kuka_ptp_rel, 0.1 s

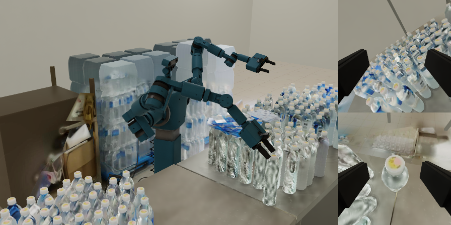R joints 39 58 121 65 -67 33 30, 698 -481 254, 73 -8 -68, -11 -99 0, 67. L joints -119 38 134 -122 -65 -23 -12, 528 571 397, 93 -34 -15, -36 -76 -54, 72. Torso joints 58. Base. Camera 872 -2018 984, -37 86 -34, 92 39 0

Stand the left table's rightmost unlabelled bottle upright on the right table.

R: PTP_REL {A1 -0.84, A2 0.00, A3 0.45, A4 -1.00, A5 0.53, A6 0.11, A7 -0.39}
R: GRIP(49.5)
